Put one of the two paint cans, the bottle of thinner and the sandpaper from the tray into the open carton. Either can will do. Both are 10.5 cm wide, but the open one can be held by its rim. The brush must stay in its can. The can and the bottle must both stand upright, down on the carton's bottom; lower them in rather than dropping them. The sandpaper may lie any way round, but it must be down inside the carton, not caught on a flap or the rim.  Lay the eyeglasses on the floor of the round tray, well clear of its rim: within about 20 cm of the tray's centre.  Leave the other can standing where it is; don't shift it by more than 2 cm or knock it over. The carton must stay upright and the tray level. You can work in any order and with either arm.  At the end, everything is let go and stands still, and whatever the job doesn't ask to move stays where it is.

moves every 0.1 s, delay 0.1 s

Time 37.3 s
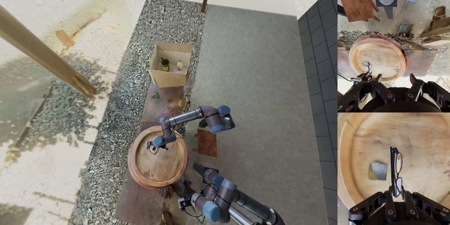C573 R466810254486599493457488411030 L518744179453587510479500402087

R497532472500505501490
R498524484
R499518491
R500512496
R501509498
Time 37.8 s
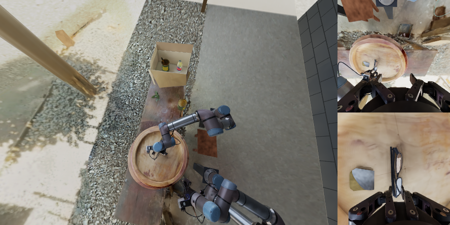C573 R465819245485599494452487413030 L518744179453587510479500402087

R501505499500500500529
R501503500500500499529
R501502500500500499529
R501501500500500499529
R500500500500500500527
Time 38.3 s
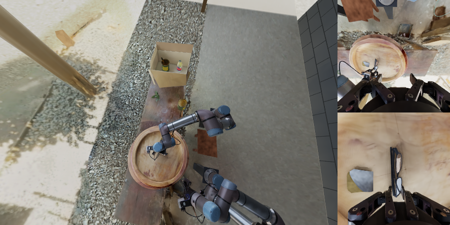C573 R466820245486599494452488413041 L518744179453587510479500402087

R500499500500500500509
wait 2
R500492500
R501484501
R508473507
R514464514501500499500
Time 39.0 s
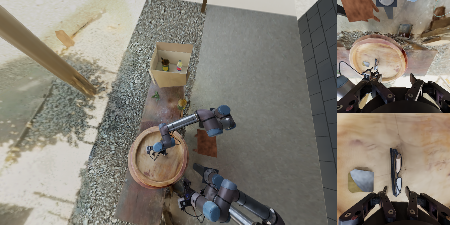C573 R466820245486599494452488413059 L518744179453587510479500402087

R525464527502499496529
R535469538503499492529
R540480545504498490529
R543489549505498489529
R540497544504499490519
